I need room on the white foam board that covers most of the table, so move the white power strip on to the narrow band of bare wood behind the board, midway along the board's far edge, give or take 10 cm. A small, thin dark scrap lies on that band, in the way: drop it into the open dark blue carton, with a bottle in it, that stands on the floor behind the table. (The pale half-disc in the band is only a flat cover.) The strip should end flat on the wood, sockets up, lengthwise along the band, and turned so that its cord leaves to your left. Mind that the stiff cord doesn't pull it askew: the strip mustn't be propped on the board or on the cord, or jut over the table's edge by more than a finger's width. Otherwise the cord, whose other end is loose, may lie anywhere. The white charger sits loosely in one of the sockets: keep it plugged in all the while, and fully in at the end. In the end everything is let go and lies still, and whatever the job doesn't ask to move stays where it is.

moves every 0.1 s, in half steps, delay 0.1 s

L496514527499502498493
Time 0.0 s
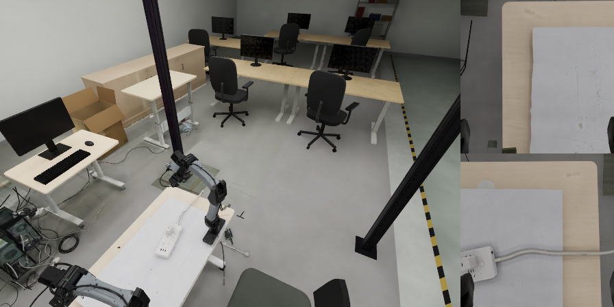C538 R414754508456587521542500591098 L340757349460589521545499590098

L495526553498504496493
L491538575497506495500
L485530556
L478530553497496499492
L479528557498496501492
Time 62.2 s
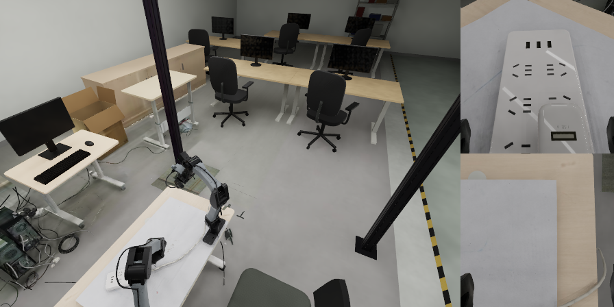C538 R421759510456587520542500591098 L366818396418552476474503596097

L504514503
L503510501
L503508501
L503508501
L503506501
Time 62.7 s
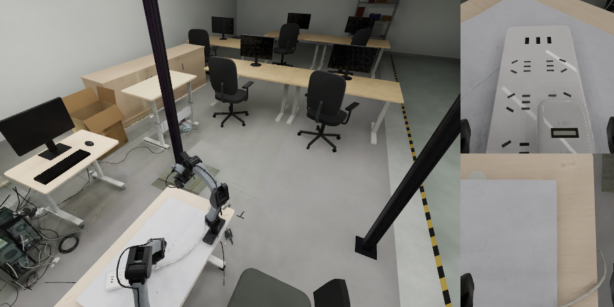C538 R421759510456587520542500591098 L366819397418552476474502596097

L503506501
L503506501
L503506501
L503506501
L503506501
L502504499
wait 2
L502512499
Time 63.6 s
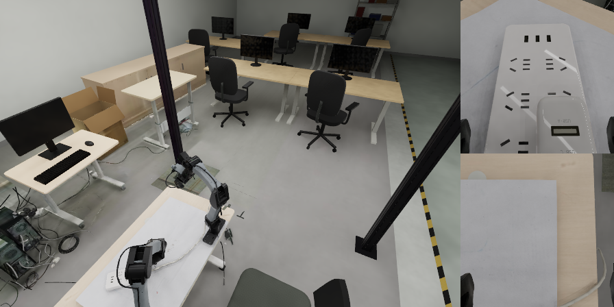C538 R421759510456587520542500591098 L366820397418552477474502597097

L502522499
L502528499
L501528502
L501524502
L502522504
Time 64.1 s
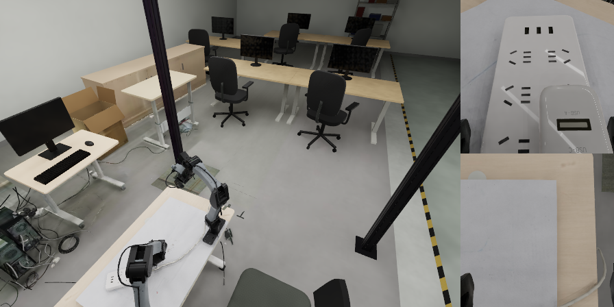C538 R421759510456587520542500591098 L366823396418552477474502597097

L501522502
L501522502
L503518501
L503512501
L502508499
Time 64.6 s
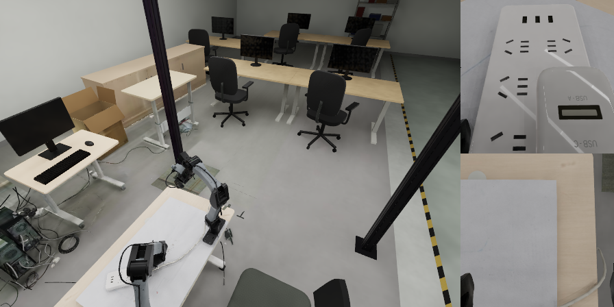C538 R421759510456587520542500591098 L366827397418552477474502597097

L502506499
L502506499
hold
hold
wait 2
L502502499499498498460
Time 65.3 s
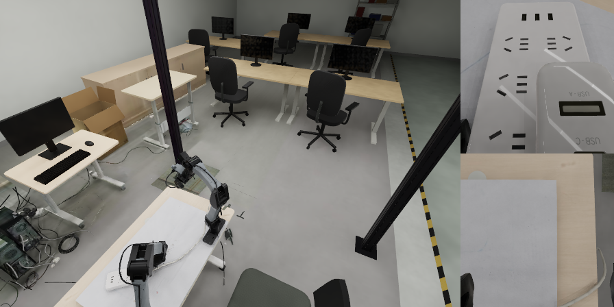C538 R421759510456587520542500591098 L366827397418552477474501597097

L500502500499498498460
L500500500499498498460
L500500500499500498460
L500500500499500498460
hold
